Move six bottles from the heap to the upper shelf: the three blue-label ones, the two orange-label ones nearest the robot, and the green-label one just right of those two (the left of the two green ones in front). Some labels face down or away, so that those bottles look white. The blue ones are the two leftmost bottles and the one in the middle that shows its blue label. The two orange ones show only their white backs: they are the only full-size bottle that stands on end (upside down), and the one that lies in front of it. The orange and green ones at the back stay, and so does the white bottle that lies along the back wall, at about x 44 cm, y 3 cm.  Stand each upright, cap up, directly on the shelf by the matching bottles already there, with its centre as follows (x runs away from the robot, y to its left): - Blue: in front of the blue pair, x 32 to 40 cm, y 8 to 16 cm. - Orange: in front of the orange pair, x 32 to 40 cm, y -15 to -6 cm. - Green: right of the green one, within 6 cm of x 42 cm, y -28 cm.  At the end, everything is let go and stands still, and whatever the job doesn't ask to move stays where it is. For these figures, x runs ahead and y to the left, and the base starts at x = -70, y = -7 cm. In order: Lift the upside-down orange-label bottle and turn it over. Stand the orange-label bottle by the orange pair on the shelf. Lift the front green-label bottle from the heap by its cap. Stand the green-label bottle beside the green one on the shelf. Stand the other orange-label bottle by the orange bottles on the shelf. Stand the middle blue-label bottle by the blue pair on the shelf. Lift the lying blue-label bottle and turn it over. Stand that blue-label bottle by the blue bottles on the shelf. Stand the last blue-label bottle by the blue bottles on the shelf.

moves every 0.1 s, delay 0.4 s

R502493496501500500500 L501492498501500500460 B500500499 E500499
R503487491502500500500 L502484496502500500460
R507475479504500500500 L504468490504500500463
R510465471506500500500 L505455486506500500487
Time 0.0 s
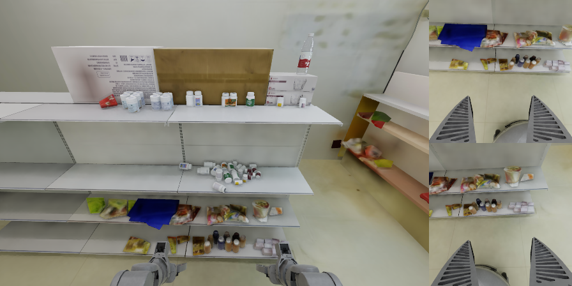C530 R565716348499586550600502500119e555609229 L454715348501587550600498501119e442609229 E500530

R512459464507500500500 L506446482508500500495
R511455462508500500500 L506443480508500501500
R511458463508500500500 L506448480507500501500
R509463465506500500500 L505453482506499500500
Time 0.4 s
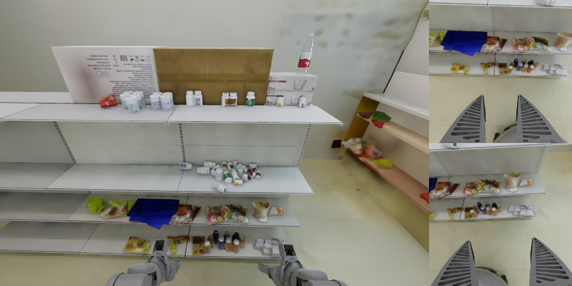C530 R567707344499584555600502500119e556607220 L456705347502584555600498500064e443608222 E500530

R507475474504500500500 L502467487504499500500
R504484483503500501500 L501480490502500500500
R502493491 L500491494
R501498496 L500499497
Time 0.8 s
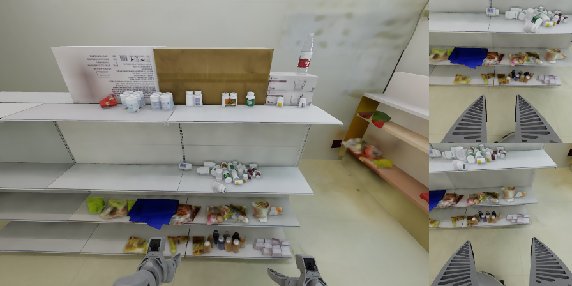C530 R571689332499576565600502500119e558599199 L459681341502576565600498500061e444603207 E500530

L500501498
L499501499
L499501499
L499501499
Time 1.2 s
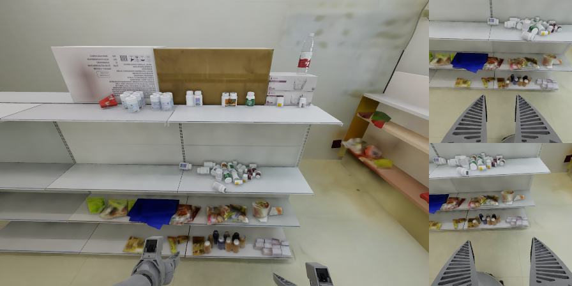C530 R573684326498574567600502500119e558593191 L460674338502574567600497500061e445601201 E500530

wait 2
B505499500
B510499501
B515498501
B519498502
B520497502
B521496502
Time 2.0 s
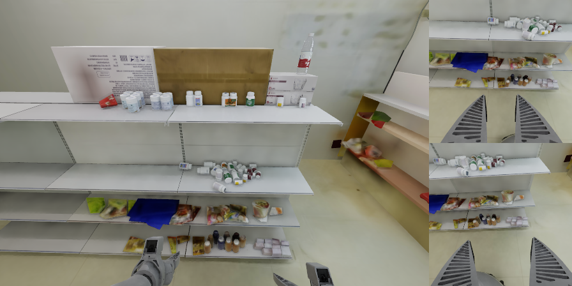C530 R573683326498574567600502500119e558593191 L460674338502574567600498500061e445601201 E500530

B521496502
B521496502
B521496502
B521496503
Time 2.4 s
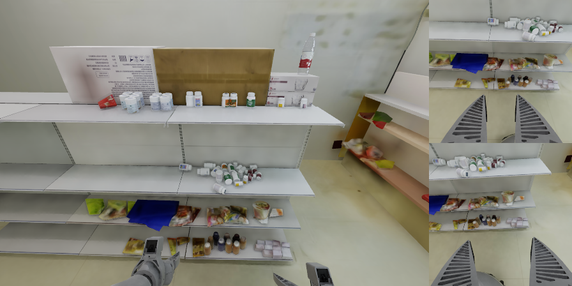C531 R567684325498574567600502500119e552593189 L454674337502574567600498500061e439601200 E500530

B521496503
B521496503
B521496502
B522496502
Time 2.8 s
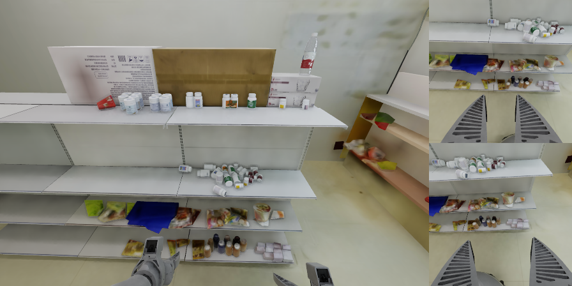C530 R573685326499574567600502499119e557594191 L459675339502574567600498499061e443602202 E500530

B522496502
B522496503
B521496503
B521496503
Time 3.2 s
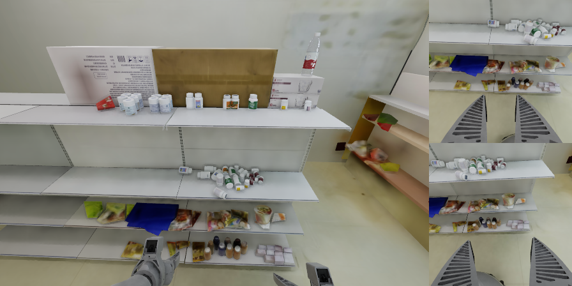C531 R569684325500574567600502498119e551594190 L456675340503574567600498498061e438601203 E500530

B521496502
B521497502
B521497502
B521496502
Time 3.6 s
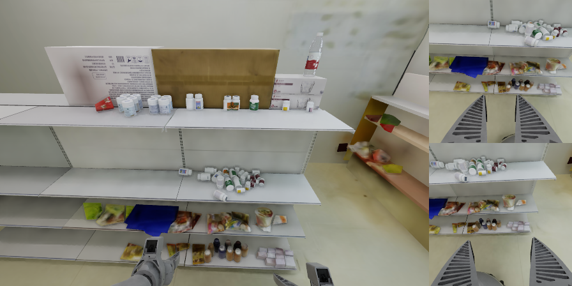C530 R571688327498574567600502500119e556597192 L458678340502574567600498500061e443605203 E500530

B521496503
B522496503
B522496503
B522496502
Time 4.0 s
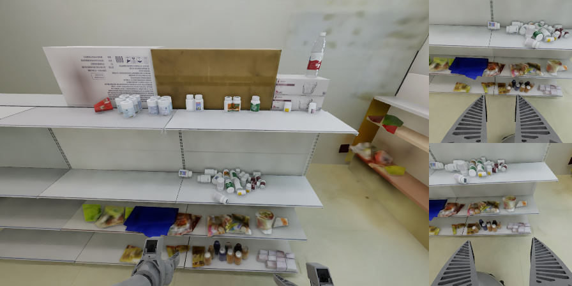C530 R573688330498574567600502501119e559598195 L460679342501574567600498500061e445605205 E500530

B522496502
B521496503
B521496503
B521496503
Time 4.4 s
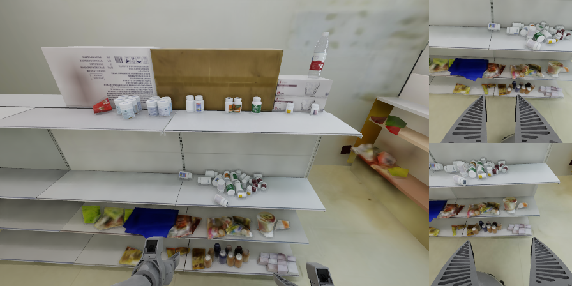C530 R569688327499574567600502499119e553597192 L456678341502574567600498499061e440605204 E500530

B521496502
B521496502
B521496502
B521496503
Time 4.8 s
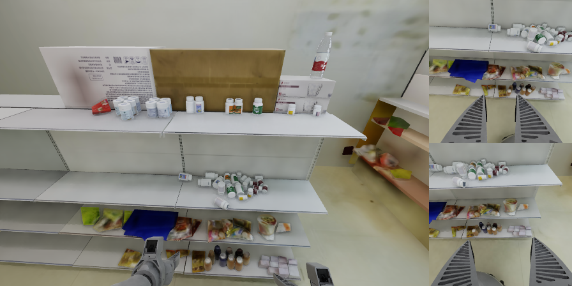C530 R569682325499574567600502499119e553592190 L456673339502574567600498499061e439599202 E500530

B521496502
B521496502
B521496503
B521496503
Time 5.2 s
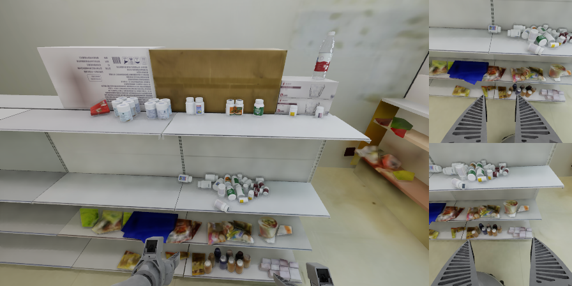C530 R571684325499574567600502500119e555593190 L458674338502574567600498499061e442601202 E500530

B522496503
B522496502
B522496502
B521496502
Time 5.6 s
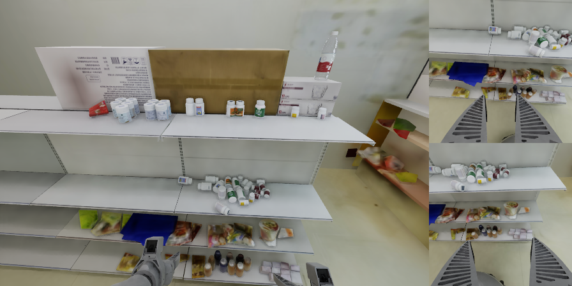C530 R570684326499574567600502499119e554594191 L457675339502574567600498499061e441602202 E500530

B521496502
B521496503
B521496503
B521496502
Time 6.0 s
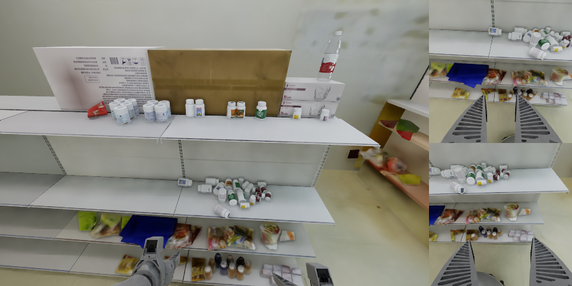C530 R570683326499574567600502499119e554592191 L457673340502574567600498499061e440600203 E500530

B521496502
B521496502
B521497503
B521497503
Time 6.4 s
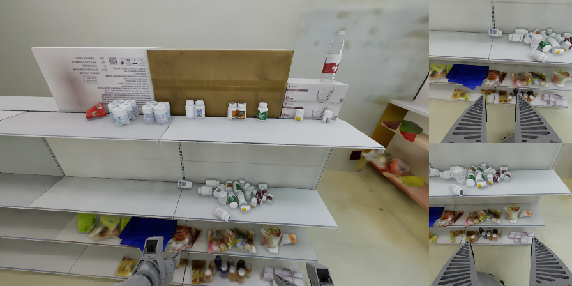C530 R570684325499574567600502500119e555593190 L457674338502574567600498500061e441601201 E500530

B521496503
B522496502
B522496502
B522496502
